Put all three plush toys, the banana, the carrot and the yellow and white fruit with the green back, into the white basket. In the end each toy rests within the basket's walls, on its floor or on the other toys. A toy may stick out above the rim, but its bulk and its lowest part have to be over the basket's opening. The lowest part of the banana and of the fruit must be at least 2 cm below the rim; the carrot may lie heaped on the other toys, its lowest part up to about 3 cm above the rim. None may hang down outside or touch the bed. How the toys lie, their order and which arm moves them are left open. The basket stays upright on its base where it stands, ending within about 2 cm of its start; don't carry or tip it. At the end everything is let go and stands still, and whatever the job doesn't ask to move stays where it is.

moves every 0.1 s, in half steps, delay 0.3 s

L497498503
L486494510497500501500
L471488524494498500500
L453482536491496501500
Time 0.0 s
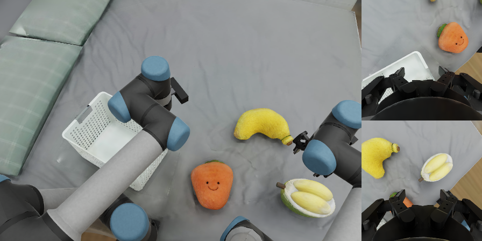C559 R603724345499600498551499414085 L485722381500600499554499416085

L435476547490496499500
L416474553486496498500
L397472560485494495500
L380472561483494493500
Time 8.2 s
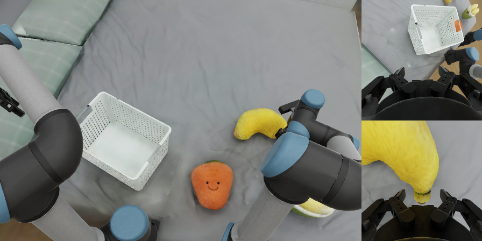C559 R618783401500600501593500537085 L363711388544589487560460431085

R499510497
R499508497
R499506497
R499504497
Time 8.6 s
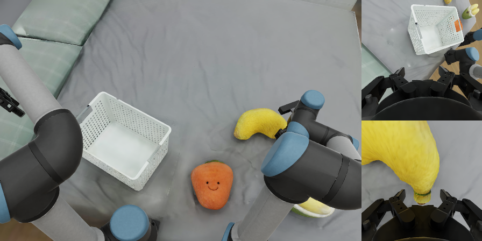C559 R618784401500600501593500537085 L363711388544589487560460431085

R499504497
hold
hold
hold
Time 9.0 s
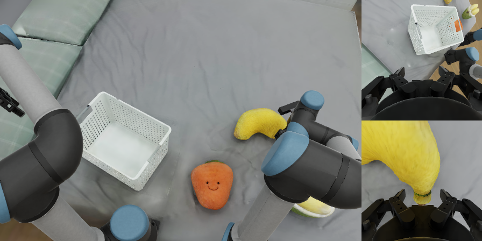C559 R618784401500600500593500537085 L363711388544589487560460431085

R501500498500498500460
R501500498500498500460
R500500500500498500460
R500498500500500500460
R500498500500500500460
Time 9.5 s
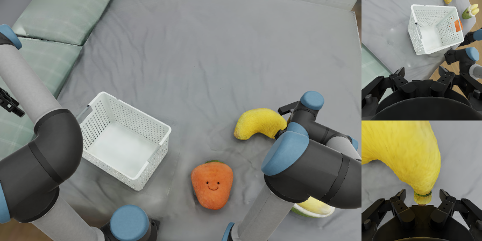C559 R618785400500600500593500538074 L363711388544589487560460431085

R500498500500500500460
R500498500500500500465
R500498500500500500465
R500498500500500500465
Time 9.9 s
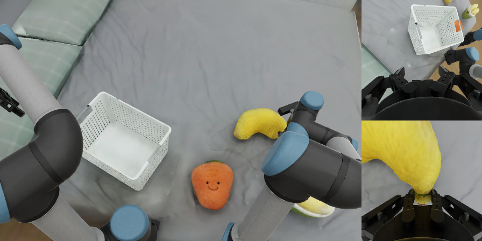C559 R618785400500600500592500538035 L363711388544589487560460431085

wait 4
R501488503
R501476503
R499466502
R500474500
R500486500
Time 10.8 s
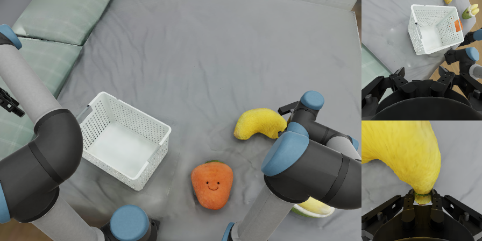C559 R618784400500600500592500538035 L363711388544589487560460431085

R500496500
hold
hold
hold
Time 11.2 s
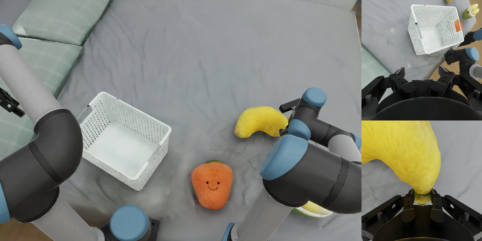C559 R618780400500600500592500538035 L363711388544589487560460431085

hold
R494496506
R473488519
R440474538499502502490
R403462555499504504490
R368448567498506506490
R335436572498506506490
R301424565496506505490
